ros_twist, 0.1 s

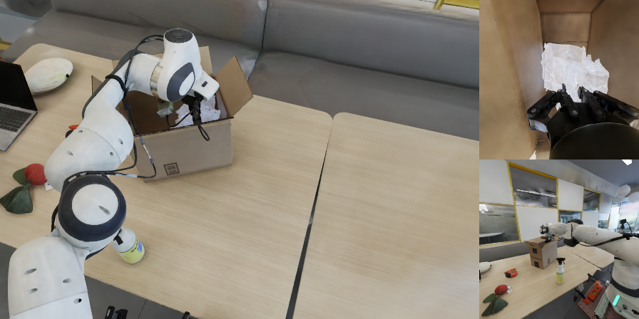R 808 -20 198, 8 0 -100, 95 32 7, 31. Camera 96 -232 1028, 56 5 -83, 10 -100 0

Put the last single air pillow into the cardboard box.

twist: {linear: {x: 0.002, y: 0.003, z: -0.001}, angular: {x: -0.02, y: -0.03, z: 0.01}}
gripper: {position: 0.071}
